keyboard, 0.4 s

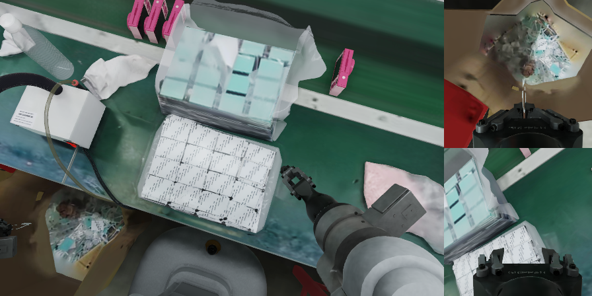R 139 565 64, -10 88 46, 67 40 -63, 62. L -589 810 -42, -30 94 16, 2 18 -98, 4. Camera 755, -1 98 22, 100 1 0

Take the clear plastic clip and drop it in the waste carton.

L> z40
